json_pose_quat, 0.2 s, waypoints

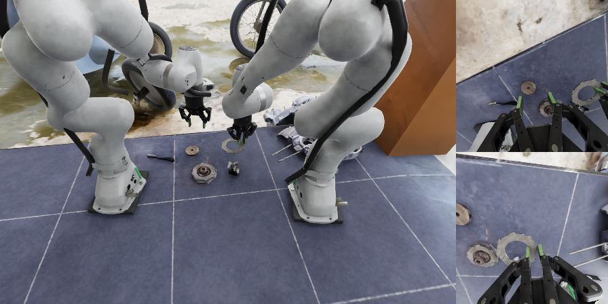R 197 -100 87, 0 0 -100, 39 -92 0, 22. L 247 104 131, 1 0 -100, -10 -100 0, 62. Camera -610 -80 788, 72 4 -69, 5 -100 0
{"right": {"position": [0.197, -0.100, 0.087], "rotation": [0.002, 0.980, 0.197, 0.001], "gripper": 0.022}, "left": {"position": [0.247, 0.104, 0.131], "rotation": [0.001, -0.999, 0.048, -0.003], "gripper": 0.062}}

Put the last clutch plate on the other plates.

{"right": {"position": [0.124, -0.016, 0.091], "rotation": [0.000, 0.981, 0.193, 0.000], "gripper": 0.000}, "left": {"position": [0.308, 0.213, 0.144], "rotation": [0.000, -0.999, 0.034, 0.001]}}
